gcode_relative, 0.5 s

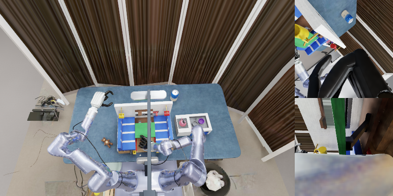R 318 48 131, 87 49 0, 1 -2 -100, 10, tips -16 97 115, -32 108 141, -31 77 88, -46 80 76, -61 81 63. L 504 232 377, 20 -87 -45, 78 -13 61, 52, tips 22 87 123, 42 131 141, 32 81 73, 48 82 65, 64 82 55. Camera -92 9 1389, 51 -2 -86, -3 -100 0

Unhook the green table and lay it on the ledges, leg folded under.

T1 G91 G1 X-8.4 Y4.2 Z-11.9 A4.0 B2.0 C0.2 S0.0
T2 G91 G1 X0.0 Y0.0 Z0.0 A0.0 B0.0 C0.0 S54.6
